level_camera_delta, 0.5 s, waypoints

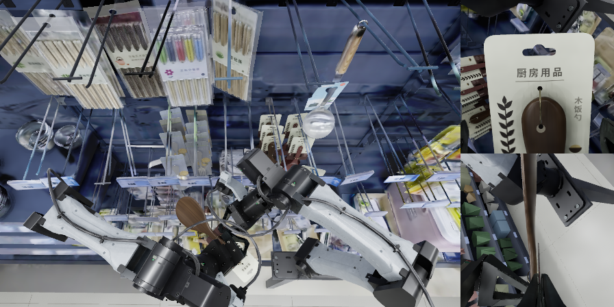R -22 648 160, -69 64 -33, 42 73 53, 2. L 0 661 97, 58 73 35, -58 68 -45, 95. Camera 1707, -1 87 49, 100 1 0

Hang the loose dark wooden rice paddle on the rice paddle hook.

R500500500500500500498 L506511501498502500501
